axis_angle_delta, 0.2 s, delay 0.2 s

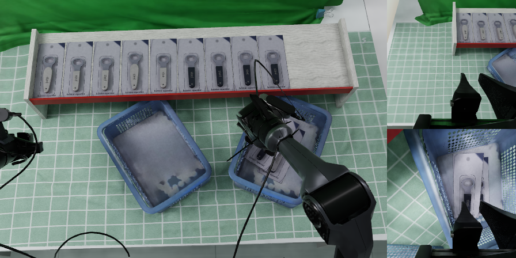R 347 -184 49, 2 -26 -97, -61 -77 20, 33. L 321 387 198, 55 -1 -83, 0 -100 1, 33. Camera 28 11 1024, 35 -1 -94, -2 -100 0

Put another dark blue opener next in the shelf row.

right position: 0.1 0.0 -1.7; rotation: -0.22 0.85 0.48 0.9; gripper: 3.3
left position: 0.0 0.0 0.0; gripper: 3.4
